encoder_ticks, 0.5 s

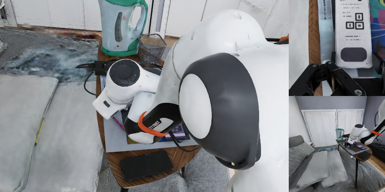R joints 26 -2 -15 -146 -60 172 -108, 524 147 13, 50 -1 -86, -2 -100 0, 63. Camera -111 202 702, 70 -15 -70, -12 -99 10
2341,2027,1880,392,1366,4002,817,63

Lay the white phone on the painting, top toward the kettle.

2351,1976,1887,379,1472,3964,713,88
